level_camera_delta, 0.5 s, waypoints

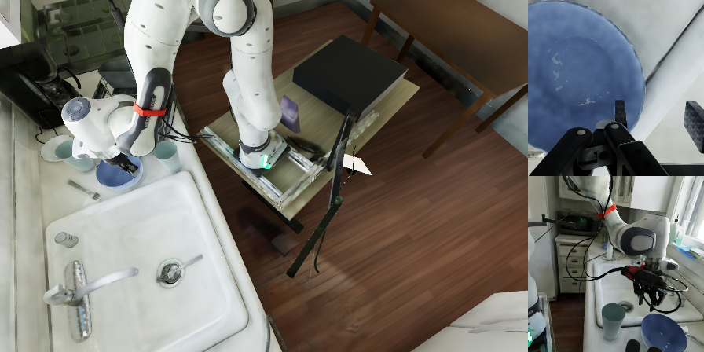R -488 780 454, -12 99 9, 84 14 -52, 49. Camera 904, 0 87 48, 100 0 0

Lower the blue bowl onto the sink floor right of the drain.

R495515504499499501501
